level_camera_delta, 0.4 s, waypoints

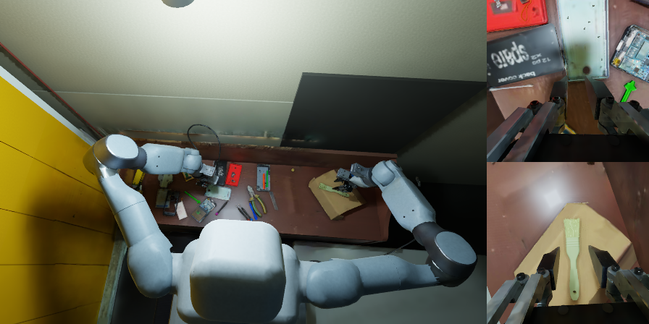R 434 1206 347, -33 94 12, 35 0 94, 38. L -172 1277 371, 14 99 -4, -32 0 -95, 21. Camera 1331, 0 93 36, 100 0 0

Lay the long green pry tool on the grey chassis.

R500500500500500500501 L414511449507535515501
